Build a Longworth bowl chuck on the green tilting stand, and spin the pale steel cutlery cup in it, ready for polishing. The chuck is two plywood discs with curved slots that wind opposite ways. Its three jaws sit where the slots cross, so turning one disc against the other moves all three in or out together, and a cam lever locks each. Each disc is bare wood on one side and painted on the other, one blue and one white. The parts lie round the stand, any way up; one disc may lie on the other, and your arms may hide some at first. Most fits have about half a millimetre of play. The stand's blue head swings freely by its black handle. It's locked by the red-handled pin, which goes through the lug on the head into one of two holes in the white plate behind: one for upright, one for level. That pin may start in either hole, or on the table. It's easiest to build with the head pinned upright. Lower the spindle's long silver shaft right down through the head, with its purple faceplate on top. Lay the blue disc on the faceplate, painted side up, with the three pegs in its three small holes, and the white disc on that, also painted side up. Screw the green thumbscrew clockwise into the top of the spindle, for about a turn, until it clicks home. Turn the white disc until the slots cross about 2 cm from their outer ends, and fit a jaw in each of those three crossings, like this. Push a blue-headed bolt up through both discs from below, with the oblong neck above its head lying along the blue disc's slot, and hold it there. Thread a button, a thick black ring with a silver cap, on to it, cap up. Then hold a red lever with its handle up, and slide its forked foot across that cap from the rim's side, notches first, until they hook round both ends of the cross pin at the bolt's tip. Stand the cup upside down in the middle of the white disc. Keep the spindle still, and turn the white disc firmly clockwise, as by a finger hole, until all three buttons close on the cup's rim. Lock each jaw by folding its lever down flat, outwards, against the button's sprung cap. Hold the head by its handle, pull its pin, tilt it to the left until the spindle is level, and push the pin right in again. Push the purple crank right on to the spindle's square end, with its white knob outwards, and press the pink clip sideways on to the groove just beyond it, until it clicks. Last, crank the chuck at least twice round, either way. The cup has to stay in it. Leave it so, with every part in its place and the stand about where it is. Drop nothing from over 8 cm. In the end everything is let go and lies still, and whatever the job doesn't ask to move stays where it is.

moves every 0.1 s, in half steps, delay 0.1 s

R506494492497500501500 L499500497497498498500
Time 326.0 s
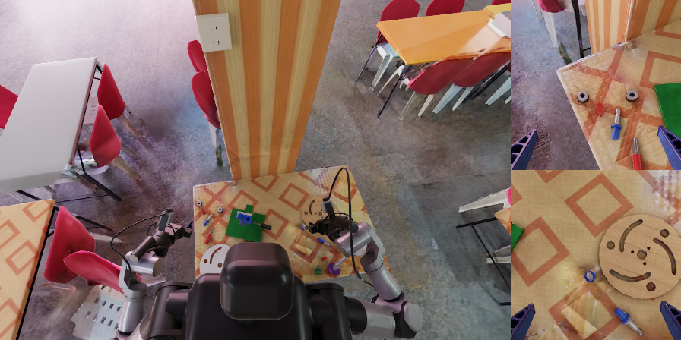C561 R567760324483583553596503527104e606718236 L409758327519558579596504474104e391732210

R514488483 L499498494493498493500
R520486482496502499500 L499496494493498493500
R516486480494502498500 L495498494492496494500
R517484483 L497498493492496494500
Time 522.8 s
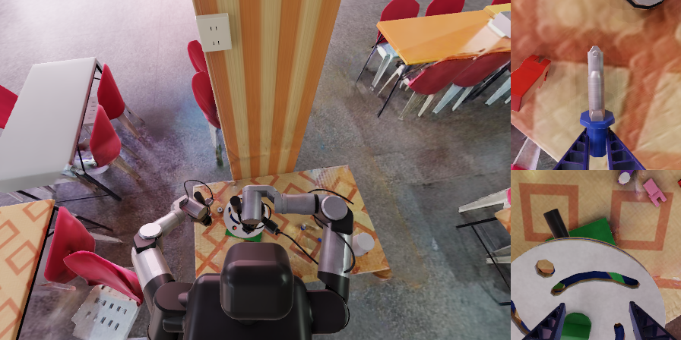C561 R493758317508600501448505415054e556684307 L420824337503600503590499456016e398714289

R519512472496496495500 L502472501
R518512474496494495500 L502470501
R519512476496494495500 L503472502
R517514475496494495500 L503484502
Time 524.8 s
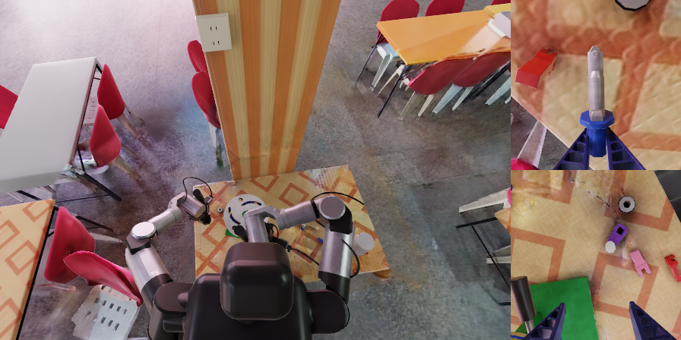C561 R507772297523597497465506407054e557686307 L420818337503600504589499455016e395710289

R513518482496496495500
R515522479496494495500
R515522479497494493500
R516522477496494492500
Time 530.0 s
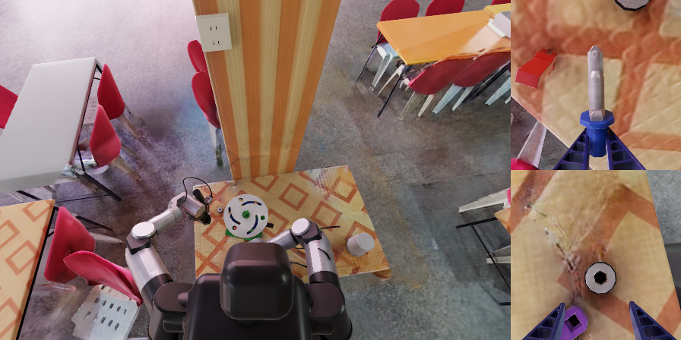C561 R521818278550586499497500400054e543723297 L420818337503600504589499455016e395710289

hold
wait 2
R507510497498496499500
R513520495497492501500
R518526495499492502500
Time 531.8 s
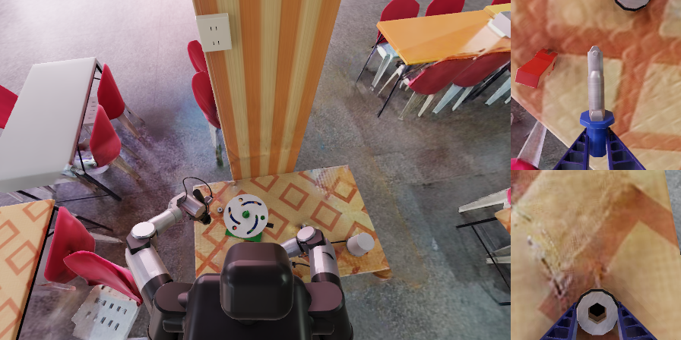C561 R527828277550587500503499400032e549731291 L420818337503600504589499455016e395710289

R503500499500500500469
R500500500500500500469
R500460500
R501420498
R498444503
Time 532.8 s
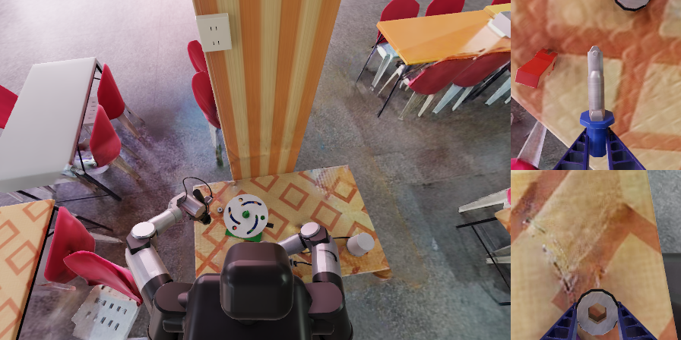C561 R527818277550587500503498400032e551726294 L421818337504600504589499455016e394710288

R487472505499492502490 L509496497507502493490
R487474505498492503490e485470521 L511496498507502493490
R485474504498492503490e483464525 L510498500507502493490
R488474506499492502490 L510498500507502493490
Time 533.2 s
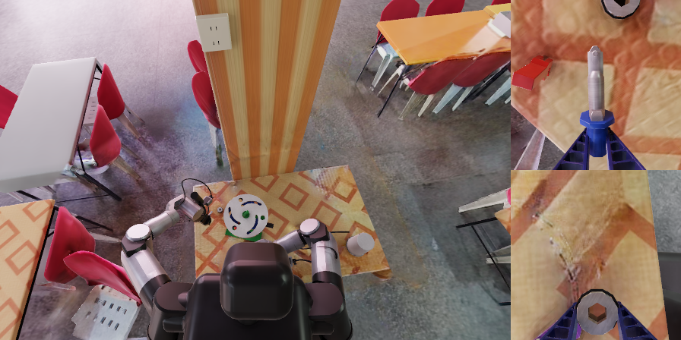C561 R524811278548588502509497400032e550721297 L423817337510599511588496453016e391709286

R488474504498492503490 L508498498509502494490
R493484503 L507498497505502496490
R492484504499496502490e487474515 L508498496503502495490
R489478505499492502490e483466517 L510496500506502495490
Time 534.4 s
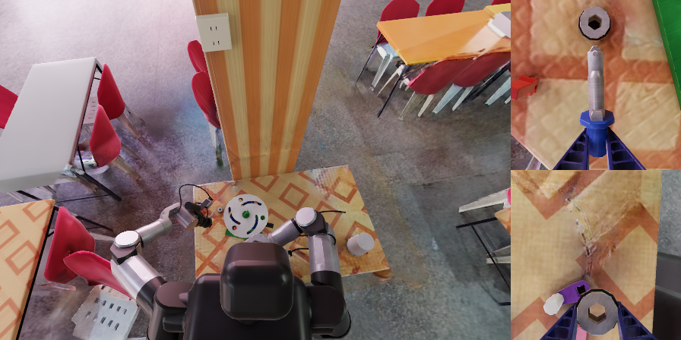C561 R517799281543590506525494403032e545707304 L427815338521595524586494450016e384707279

R486476510498490503490 L511498498509502494490
R486476510498490503490e488464511 L512498496507502493490
R486476510498488503490e486462510 L511496498507502493490
R486476513501488503490 L510496500509502494490
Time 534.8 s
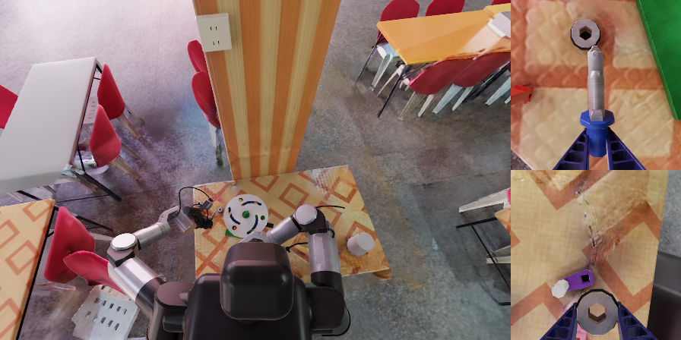C561 R514794283540591507534493406032e543702306 L430814337526592530585493448016e382707277

R488482506499492502490 L510496500509502494490
R487482508498492503490 L509496497507500493490
R486478510498490503490 L508496498507500493490
R485476511499488504490e491466506 L511496498509502494490
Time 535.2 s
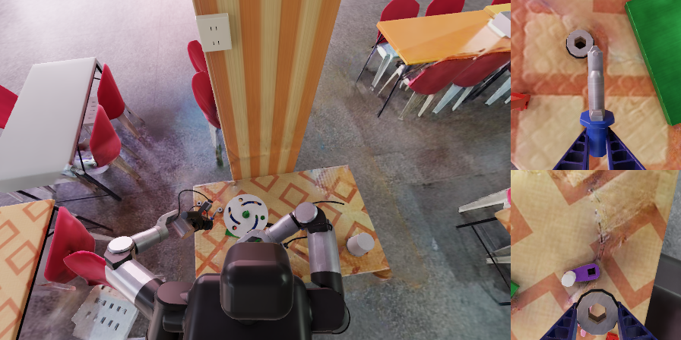C561 R512790285538592509540492409032e542698306 L432813338530589535585492447016e380707274

R485476511499488504490e489464505 L511496498510502492490
R486478513499488502490 L514496497510502492490
R486478510499488502490 L510496500509500494490
R490486508501494503490 L508498498505500496490
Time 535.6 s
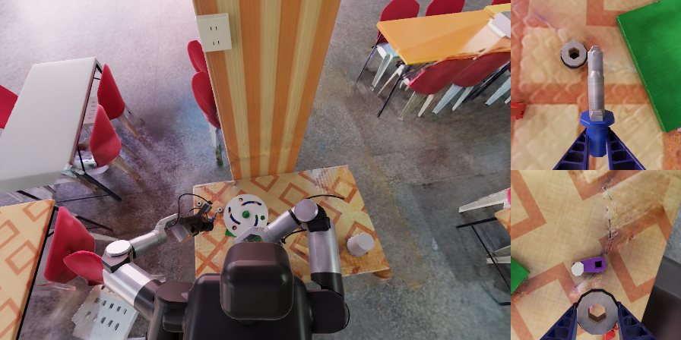C561 R508785287535593511548492413032e541692307 L434812338535584541584492446016e379708271

R490486508501494503490 L507498497506502495490
R486482510499488502490 L511496498510502492490
R483478510499486504490 L511496498510500492490
R485478511499488504490 L514496497510500492490
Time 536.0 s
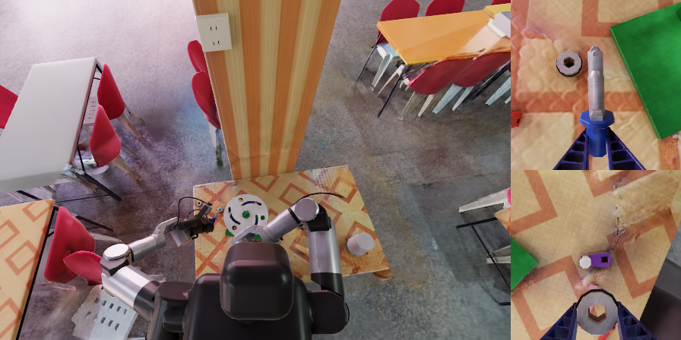C561 R506782289532594513555493417032e541690307 L435811338538580546583492445016e378710268

R485478511498488503490 L513496499510502492490
R486482510501490503490e494476501 L512496496507502493490
R485482511501490503490e494476501 L513496499509500494490
R485480511499486502490 L516496499510500492490
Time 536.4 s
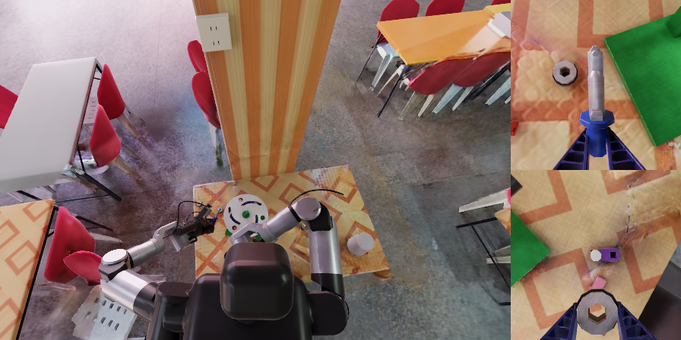C561 R503777291529594515562493422032e541686308 L437809338542575552582493444016e377713263

R483478515501488503490 L517496497511500491490
R483478515499488504490 L514494497513500492490
R484478513499486504490 L517494497511500491490
R489486509501492503490 L511498498506500495490
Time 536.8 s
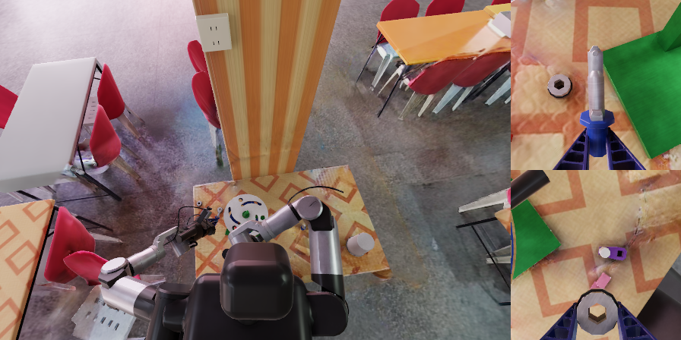C561 R500773294525595518570495429032e541682308 L441808338547567558582493442016e377718256

R487486508501492503490 L510498500509500494490
R485484511501486503490 L512494501513500492490
R481480514501486503490 L512498496510500492490
R481480514501486503490 L511496498512500494490
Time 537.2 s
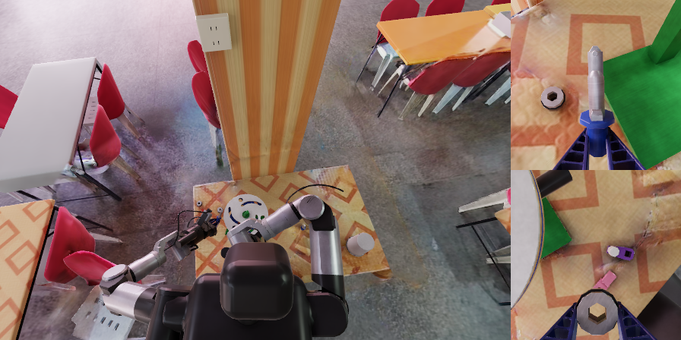C561 R497770295522596519576496435032e541680307 L443807338550560562581493442016e378722252

R483480515501486503490 L510496500513500492490
R484482513501486503490 L511496498511498491490
R483482515502486504490 L510496500513498492490
R481482516502486504490 L513496499513498492490
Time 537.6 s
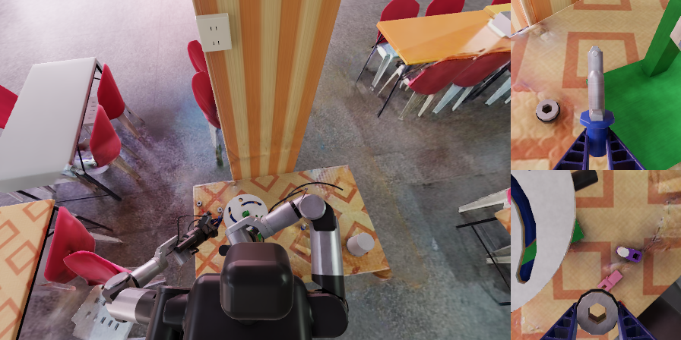C561 R494766298518596522583497444032e541678307 L446805338553550568581494441016e381727246

R481482516501484503490 L511498498513498492490
R484484513501488503490 L510496500512498494490
R484484513501488503490 L508498498511498495490
R483484515502484504490 L512494501513498492490
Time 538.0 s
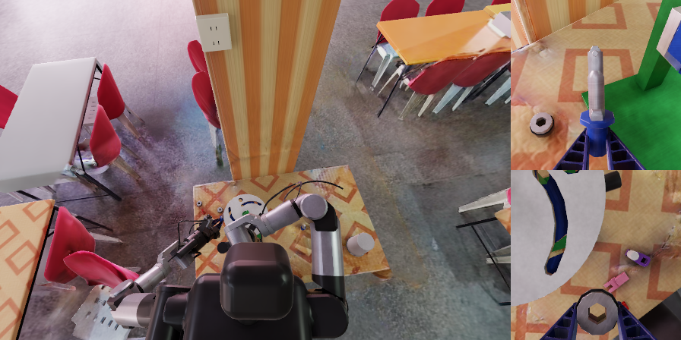C561 R490762301513596525589499454032e541675307 L449804338555540573581496441016e385733240

R481484516502484504490 L513496499514498490490
R481484516503484502490 L511496498515498493490
R486488513502490501490 L507500497508498496490
R485488514502488501490 L508498498509498494490
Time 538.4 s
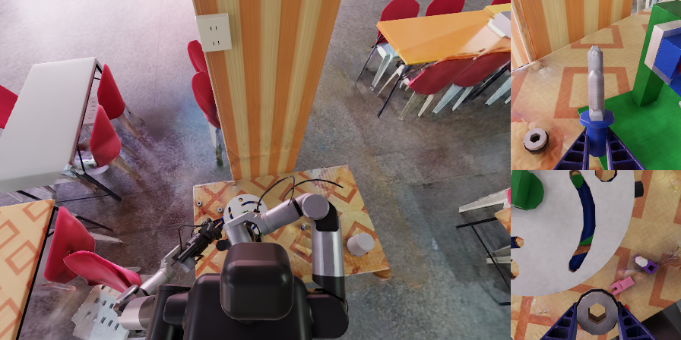C561 R487760304510596527593501463032e541674307 L451803338556532576581496442016e389738237

R481486516503484502490 L512494501515496493490
R480484518504484505490 L514498497516496491490
R480484518502484504490 L511496498516496491490
R480486518503482502490 L511496498515496493490
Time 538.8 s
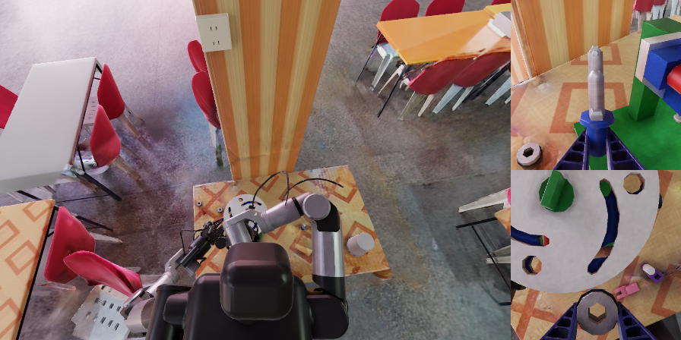C561 R484757307505595530597503475032e541673307 L454801338556519581582498443016e395742235

R479486520505482503490 L516496499516496491490
R481486521505482503490 L516496499516496491490
R483488517504484501490 L511498498513496492490
R483490517504482501490 L512496501515496493490
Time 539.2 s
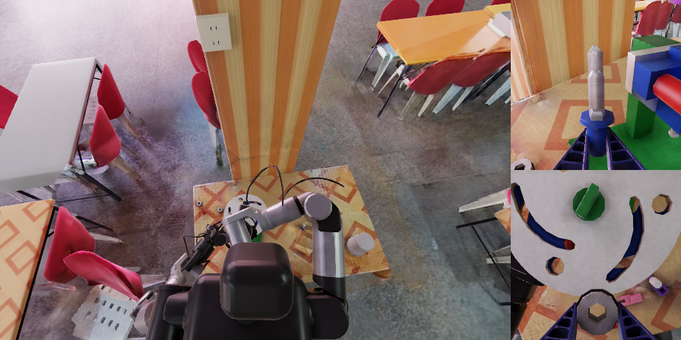C561 R480755311500595533599505488032e542672306 L457799338555506583584499445016e402747234

R479488520505480503490e502508501 L514496500515494493490
R478488521505482503490e503508502 L514494500516494491490
R485492514504486501490 L510496500512496494490
R484494516504486501490 L510492500509496497490
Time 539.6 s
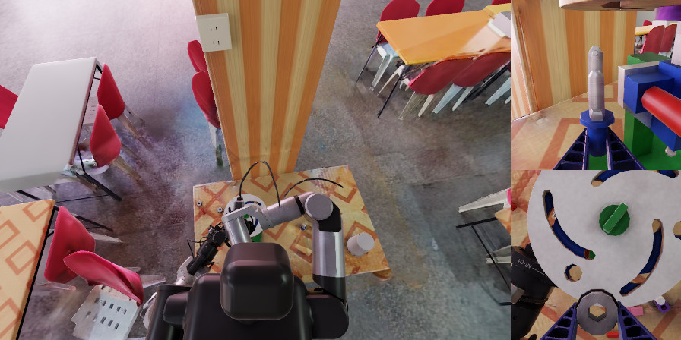C561 R476752314494593535600506502032e542672306 L460797338552494585585500448016e409750235

R482494519504482501490 L513480499512496496490
R482492519506480502490 L514474497513496492490
R484494516506484502490 L510482500509496494490
R485496519506484502490 L504492501
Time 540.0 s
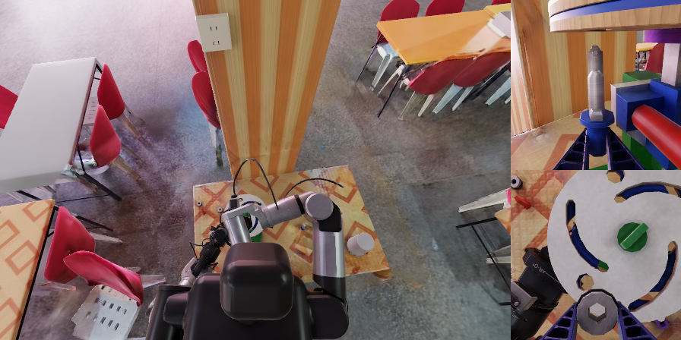C561 R473751318488592538599506515032e542672306 L463793338549485586587501450016e412751235

R482496522507480500490
R484498523507480500490
R490498515504488501490
R490502515504488501490
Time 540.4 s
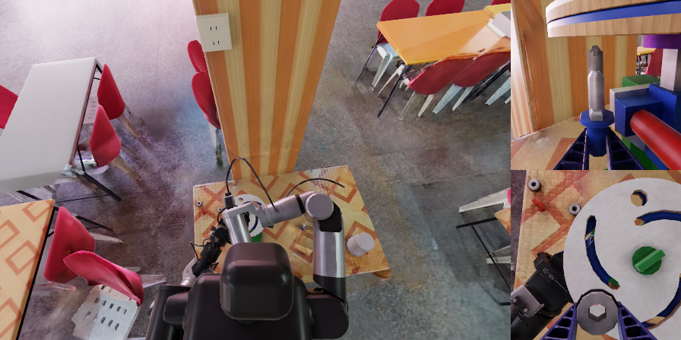C561 R469750321483590540596506528032e543672306 L463793338549484586587501451016e413752235

R487504518506484499490
R489506519506486499490
R489504516507486500490
R493504510504490501490
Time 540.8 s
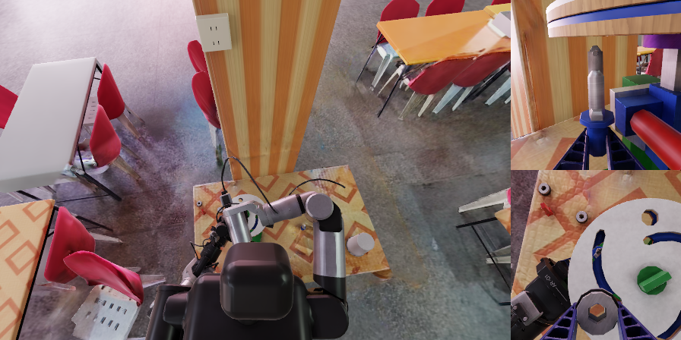C561 R466751325478588542592504540032e543673307 L463793338549484586587501451016e413752235

R497508508501494498490e501516503
R498510510501496498490e501518503
R494510508502496501490
R494510508502496501490
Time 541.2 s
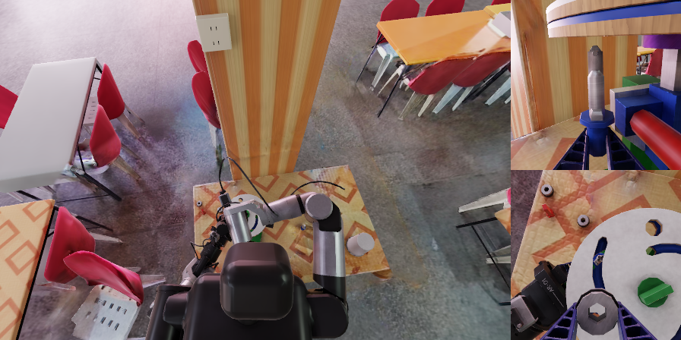C561 R466752327477588542590503543032e543675307 L463793338549484586587501451016e413752235

R495510507503496499490
R497510505
R497510505500496500490
R498508506500496500490
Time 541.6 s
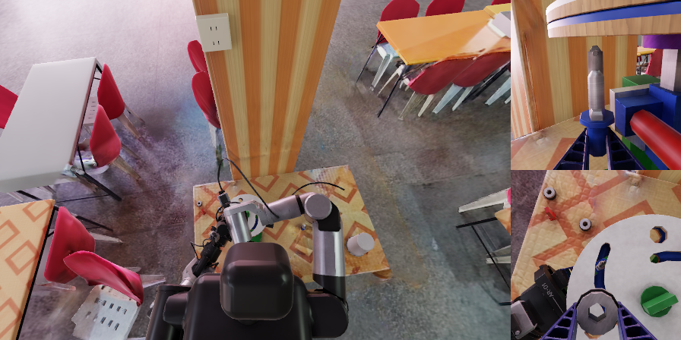C561 R465754328475587542589503546032e543676307 L463793338549484586587501451016e413752235

R498508506501498498490
R498506506503498499490
R497506505502496501490
R498508503
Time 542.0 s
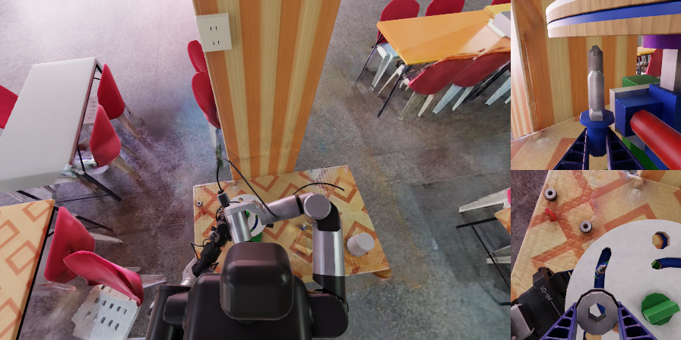C561 R464755329474587543588502548032e543677307 L463793338549484586587501451016e413752235

R501508506501498498490
R499508504
R497506505500496500490
R498506506
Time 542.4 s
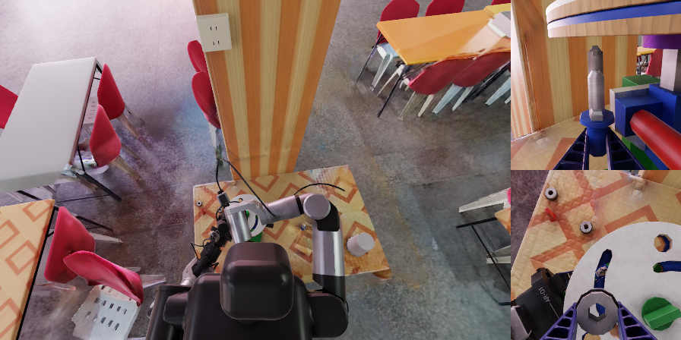C561 R463756330474587543587502550032e543678307 L463793338549484586587501451016e413752235

R501508506503498499490
R499508504
R499506502
R500502500
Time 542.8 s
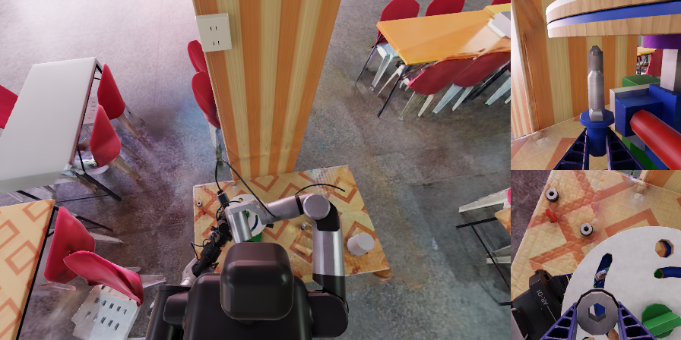C561 R463757331474586544586501550032e543678307 L463793338549484586587501451016e413752235

hold
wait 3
L500496500504502498490
L499492497508506496490
L499494497504504498490
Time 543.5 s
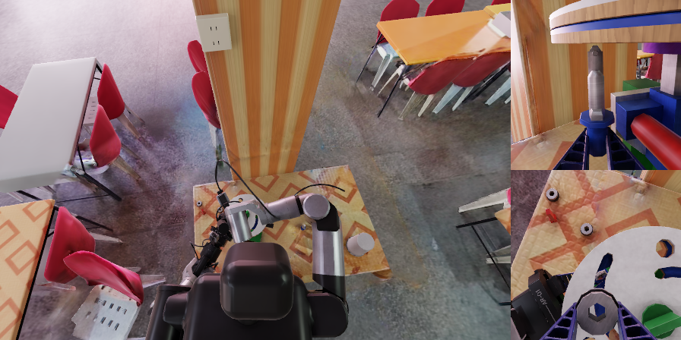C561 R464757331474586544586501550032e543678307 L462791338549480585586501450016e413752236

L501496498
L501492498
L500492500
L499492502
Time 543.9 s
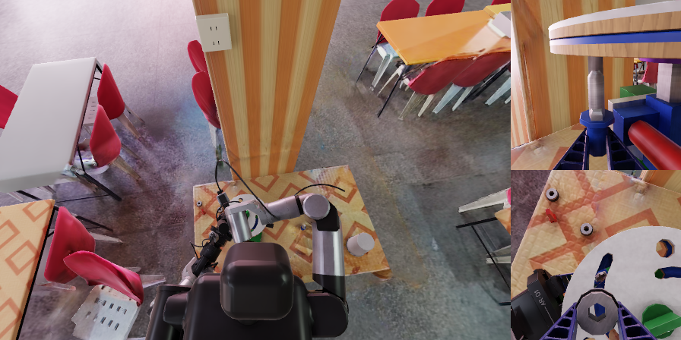C561 R464757331474586544586501550032e543678307 L463790337550481584586501449016e412752236

L499490502
L497488501
L498492499
L498492499
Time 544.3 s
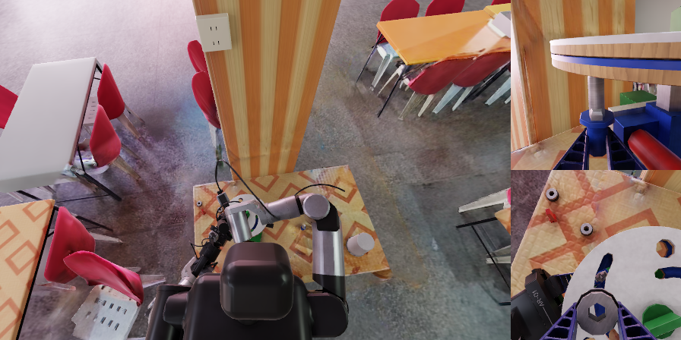C561 R464757331474586544586501550032e543678307 L463787337550480584586501449016e411751235

L498492499
L497492501
L499494502
L499492502
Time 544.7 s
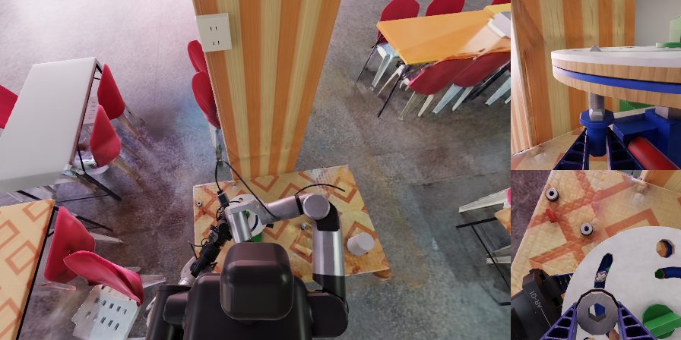C561 R464757331474586544586501550032e543678307 L463785338550480584586501449016e410750233

L498490499
L498490499
L500494500
L500492500
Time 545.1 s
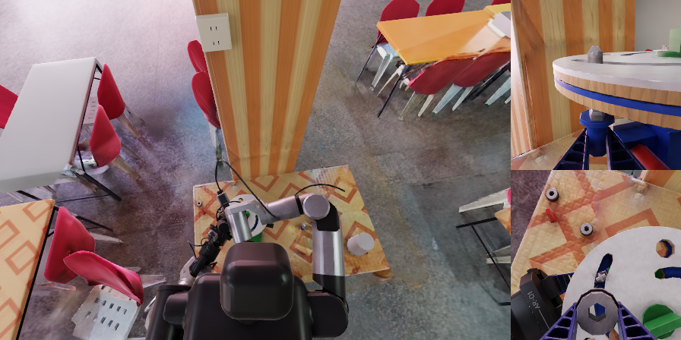C561 R464757331474586544586501550032e543678307 L463784337550480584586501449016e409750232

L500490500
L498490499
L498492499
L499492502
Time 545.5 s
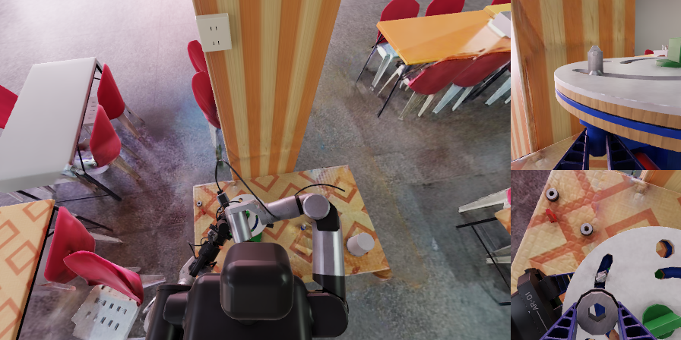C561 R464757331474586544586501550032e543678307 L463782337550480584586501449016e408750231

L499492502
L500492500
L498492499
L498492499
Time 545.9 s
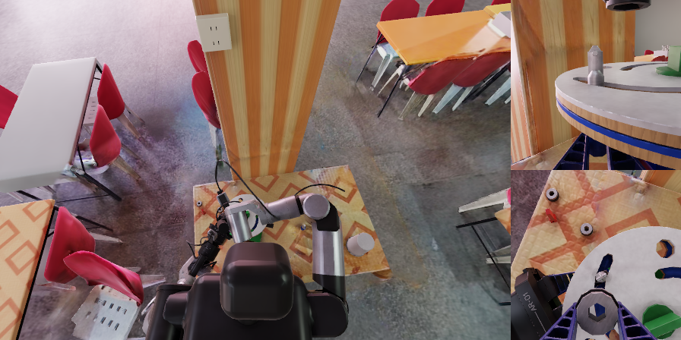C561 R464757331474586544586501550032e543678307 L463780337550480584586501449016e407749230

L500492500
L499492502
L499492502
L498496499
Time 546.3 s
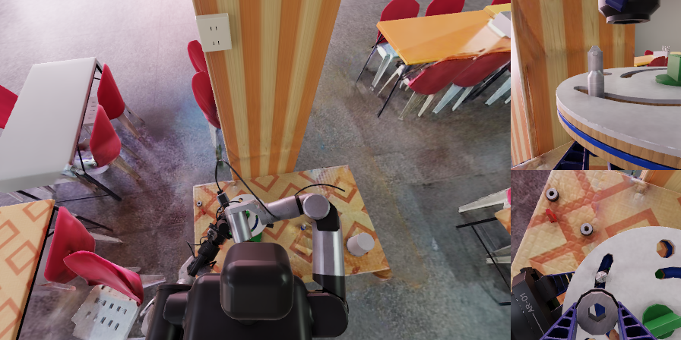C561 R464757331474586544586501550032e543678307 L463778338550480584586501449016e407749229

hold
hold
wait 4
R497502505
R496502509
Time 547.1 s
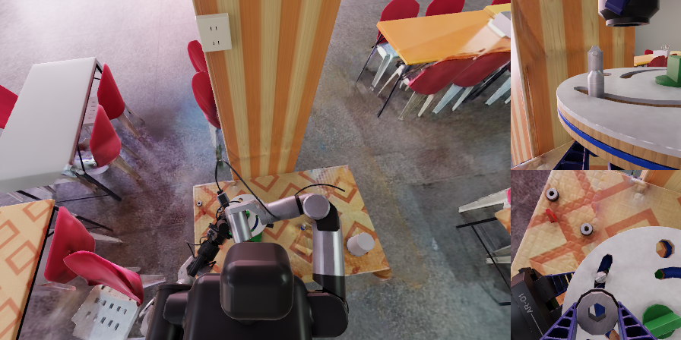C561 R463757331474586544586501550032e543678307 L463778337550481584586501449016e406748229

R496502509
R497502508
R497502505
R497502505
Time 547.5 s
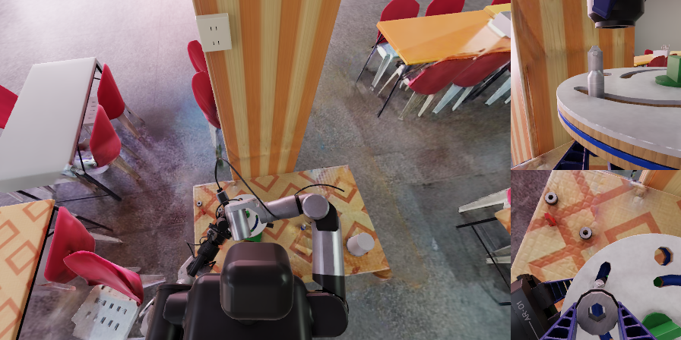C561 R463757333474586544587501550032e542679307 L463778337550481584586501449016e406748229

R497504505
R497504505
R497502505
R497502505503500499490
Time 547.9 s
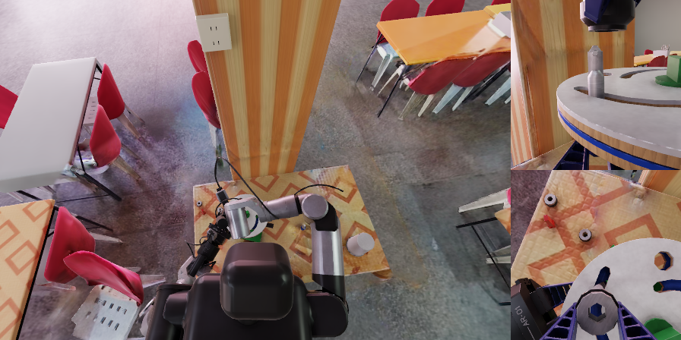C561 R462757335474586544586501550032e542679307 L463778337550481584586501449016e406748229

R497502505
R497502505
R497500508
R498502506
